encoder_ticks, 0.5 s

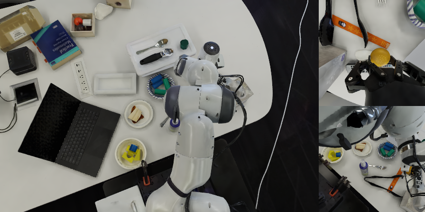R joints -26 61 -7 -93 14 156 16, 551 -348 41, 2 0 -100, 86 51 2, 72. Camera 97 49 1443, 26 -9 -96, -35 -94 -1
1755,2741,1974,989,2211,3819,2232,72

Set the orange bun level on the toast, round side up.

1909,2551,1972,687,2224,3917,2349,31
